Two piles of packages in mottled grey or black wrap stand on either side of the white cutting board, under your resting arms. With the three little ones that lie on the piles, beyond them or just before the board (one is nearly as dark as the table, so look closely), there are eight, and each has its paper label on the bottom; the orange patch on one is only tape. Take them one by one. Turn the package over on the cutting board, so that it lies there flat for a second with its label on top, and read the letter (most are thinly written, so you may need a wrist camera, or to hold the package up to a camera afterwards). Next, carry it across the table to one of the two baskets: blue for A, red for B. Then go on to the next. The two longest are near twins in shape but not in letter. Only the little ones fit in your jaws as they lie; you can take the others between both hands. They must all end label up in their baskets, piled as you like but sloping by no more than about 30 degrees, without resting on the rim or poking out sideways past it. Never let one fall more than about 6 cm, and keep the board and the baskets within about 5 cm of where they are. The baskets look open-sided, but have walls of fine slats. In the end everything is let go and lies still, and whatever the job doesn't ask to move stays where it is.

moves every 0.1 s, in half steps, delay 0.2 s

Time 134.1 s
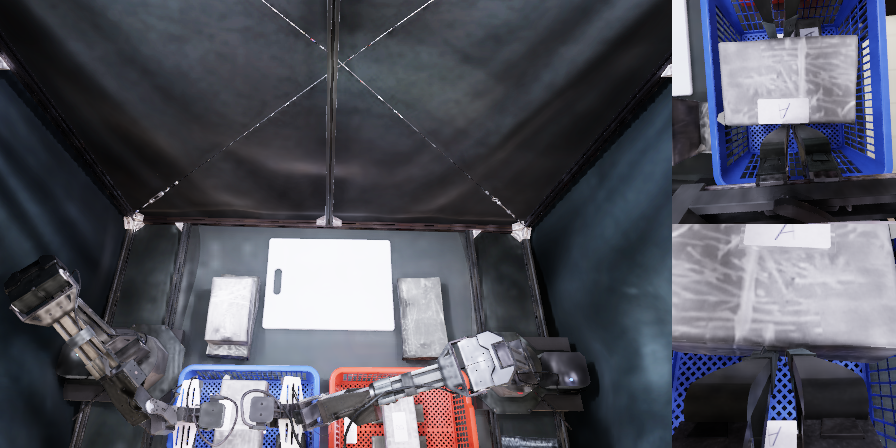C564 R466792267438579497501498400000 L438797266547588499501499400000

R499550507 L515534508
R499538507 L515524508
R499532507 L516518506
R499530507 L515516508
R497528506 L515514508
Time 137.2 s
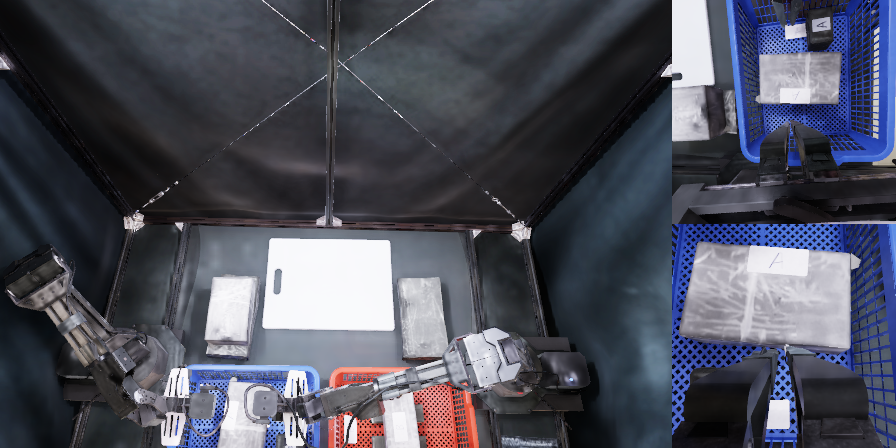C564 R470789273443582499500499400000 L432788274540591507502506400000

R490476583499508507500 L483484576500488521500
R490478583500506506500 L483484573497490521500
R493482583500506506500 L484486572492490517500
R492480584502506507500 L484488572489492515500
R489482584500506508500 L485490570488492511500
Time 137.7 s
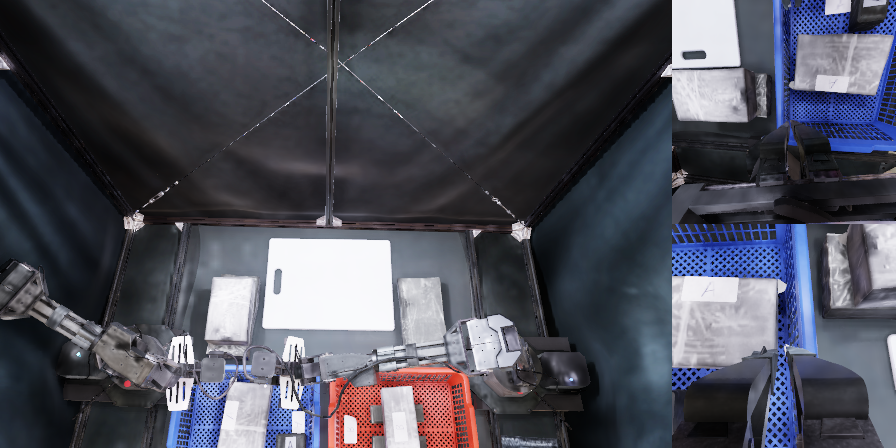C564 R466785291439579503495500400000 L428784291524597511507509401000

R490482585500508508500 L487490569488492508500
R488484586500508508500 L488492567486492504500
R487484583500508508500 L489492566486492501500
R487490583502506507500 L491494567486492495500
R488500586500506506500 L492494568485494492500
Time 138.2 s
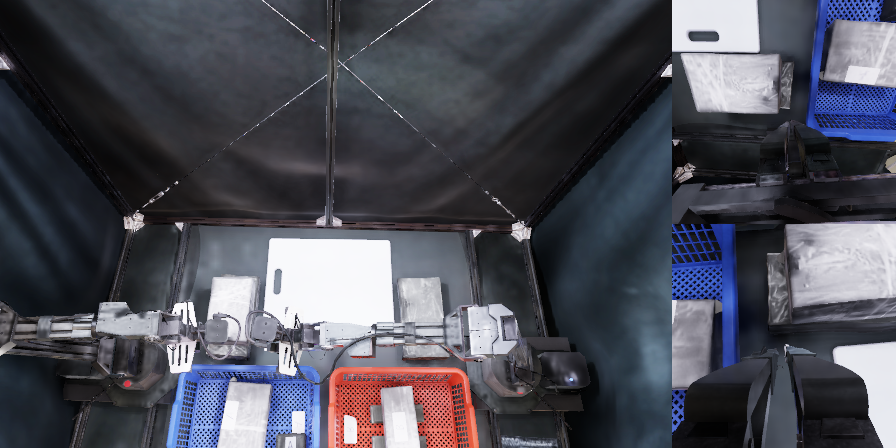C564 R464782309435576507489500401000 L424783307517598504510502401000

R486508584500506506500 L493496571487494488500
R488510586500508506500 L494498573489492485500
R488510586500508506500 L494500575492492482500
R487514583499508504500 L496500580497492479500
R487514580499506504500 L497502578502492477500
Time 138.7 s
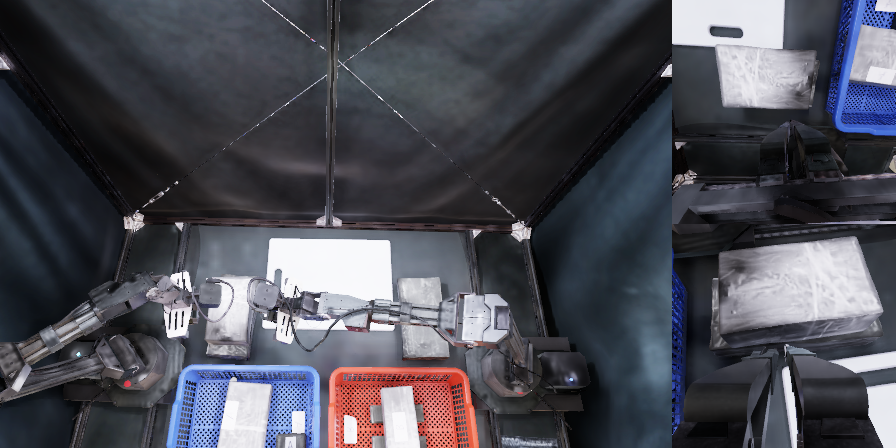C564 R461781327432572511485500401000 L421782323524597497513494401000

R488516573500506503500 L498500571503492479500
R493512556500504503500 L502500555503494481500
R494512537500504503500 L502500545505494483500
R494510527 L505500539505496486500
R494510522 L503502535505496488500
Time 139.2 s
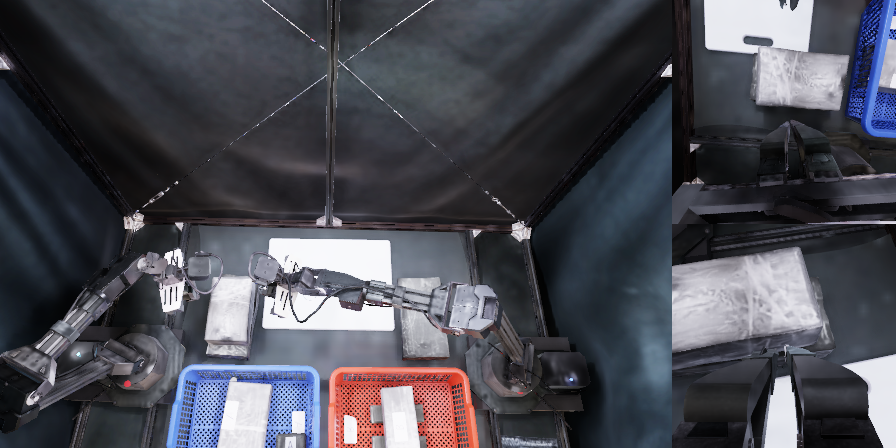C564 R459783343430570514480500402000 L419783338537593501516494401000

R497508521 L504502528504496490500
R498508517 L505502521502498491500
R501510514500502500500 L504502514501498493500
R500506508 L504504514501498493500
R500508506 L505504515502498491500
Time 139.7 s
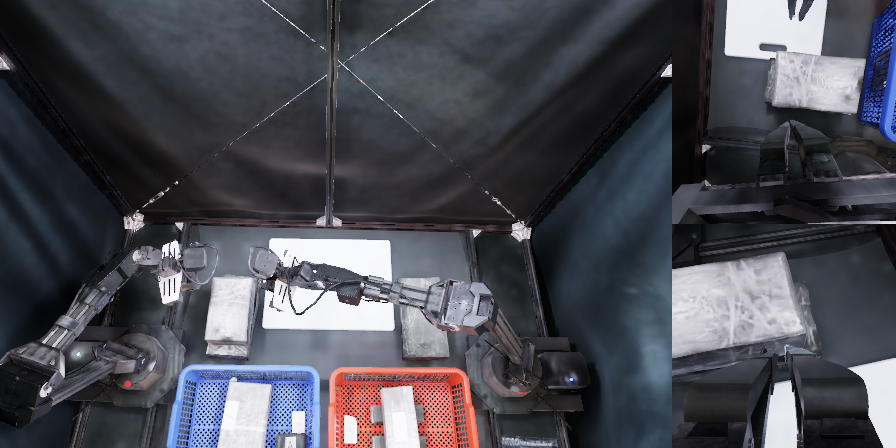C564 R458784347429569515479499402000 L418784345542590506517498402000

R502510507 L504506514501496493500
R500508508 L503506511500496494500
R502506507 L505504507497498495500
R502506507 L504502501
R500504503 L504502498
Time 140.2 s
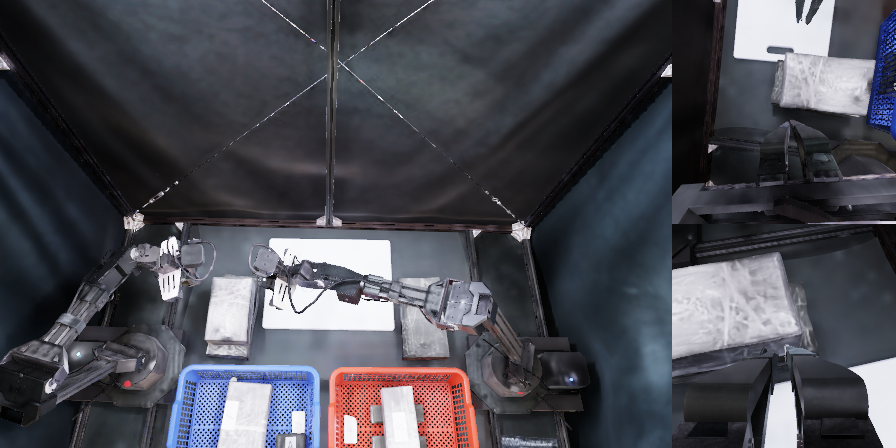C564 R458784348429569515478499402000 L418784348545589509519500402000

R500504503 L507500498
R500504506 L507502498
R501504501 L507500498
R500504503 L504502498
hold
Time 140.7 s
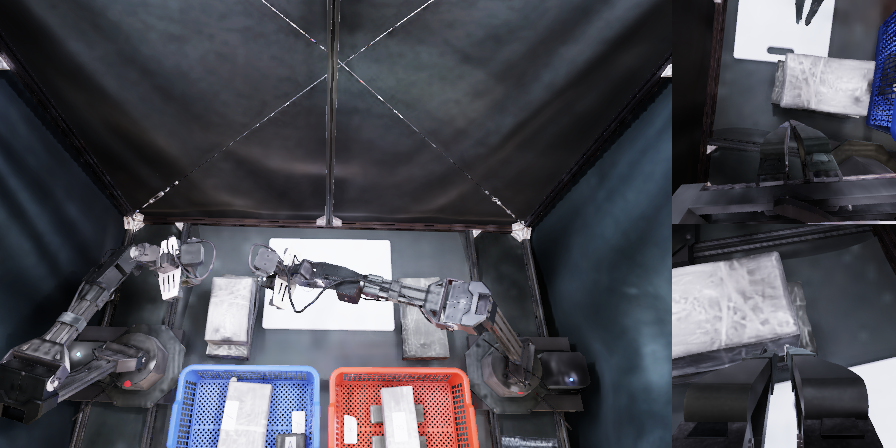C564 R458784348429569515478499402000 L418785348546588508519499402000

hold
hold
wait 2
R500510500 L501508499
R500520497500498497500 L501520496
R498542496500498494500 L503540494
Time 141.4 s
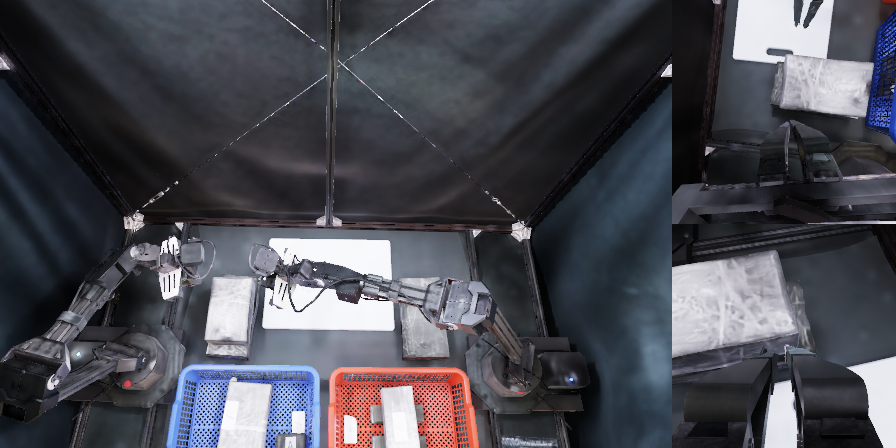C564 R458785348430569515478499402000 L419785348547588508519498402000

R498560496498498493500 L504556496500498500500
R493568499500498494500 L510562495
R486564498498498496500 L514562496
R476550494500500500500 L525550493
R467530492 L532536494
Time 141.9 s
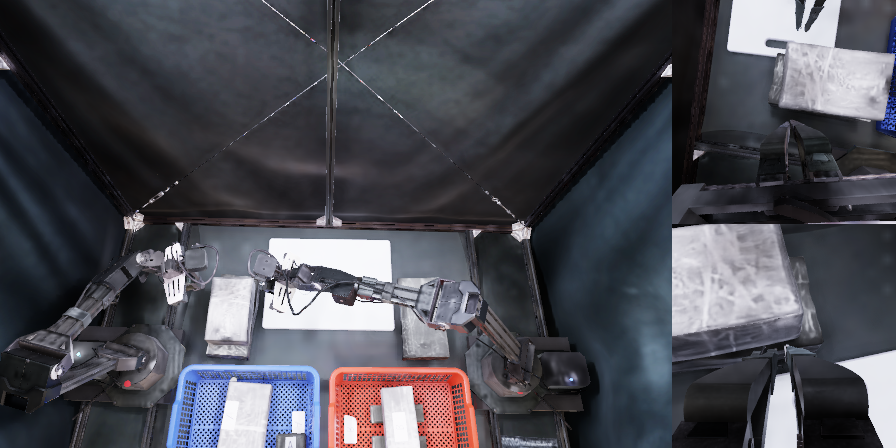C564 R457796349432572514479500402000 L419794348547588509521499402000

R465506488502498507500 L534516493
R465490476500496508500 L532506491500502497500
R472476472500496508500 L522498493
R476470470500496508500 L517494493
R477454469500496508500 L516484491
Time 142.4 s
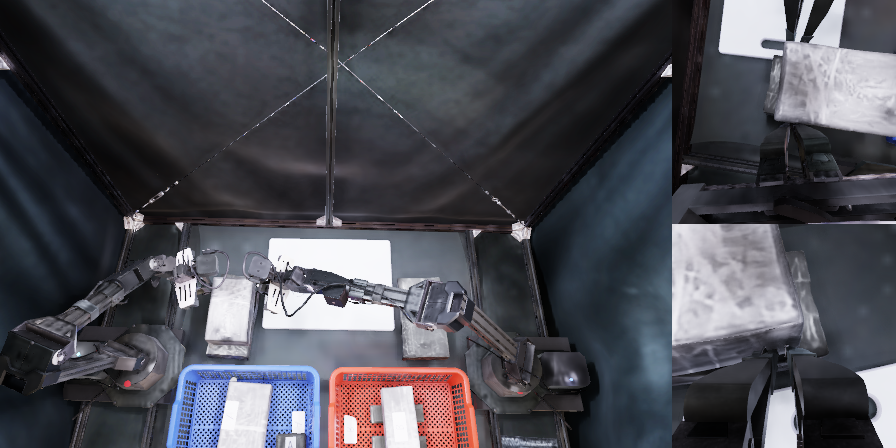C564 R453801350432571515478500402000 L424800348547588509520499402000

R477438469501496511500 L516472491497504497500
R481406467495496514500 L518444489493506496500
R484376461491496519500 L521418492490506496500
R487340461484498524500 L522390490483504495500
R489324458479500527500 L525372490480504495500
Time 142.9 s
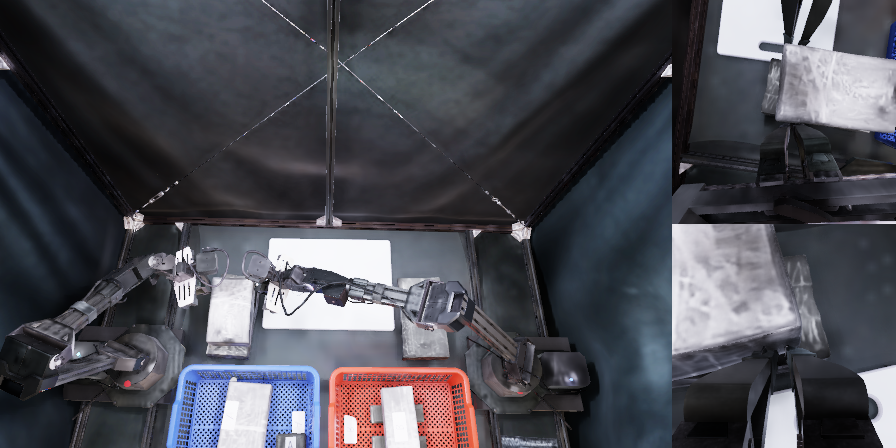C564 R453799349431571513478497402000 L424795346546588505520495402000

R487356461486498522500 L521406492486504495500
R491364457485498519500 L525408490488504495500
R496356453484498518500 L532396491486502495500
R498364458487498518500 L534400493488504495500
R498382460488498516500 L533422490491506495500
